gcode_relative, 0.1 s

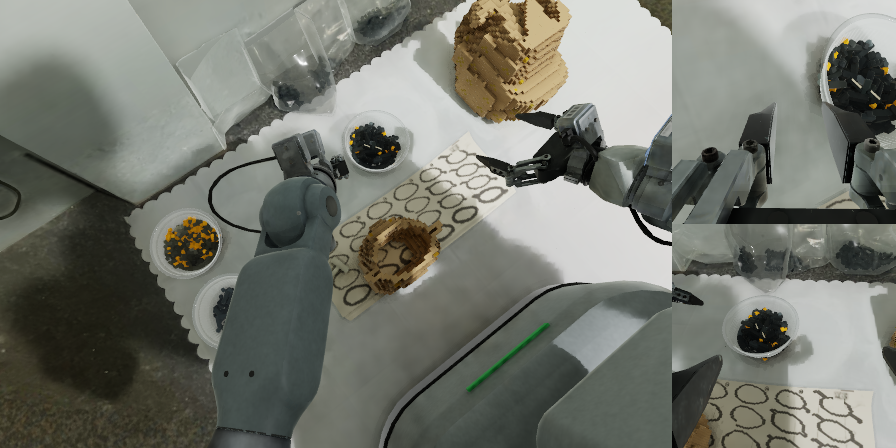R 309 -208 248, 81 12 -57, 14 -99 0, 101. L 485 0 102, 40 -44 -80, -37 -88 30, 30. Camera 244 164 790, 18 -13 -97, -60 -80 0

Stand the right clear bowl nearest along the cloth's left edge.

T2 G91 G1 X3.5 Y-9.1 Z0.5 A0.0 B-0.1 C-0.2 S30.1
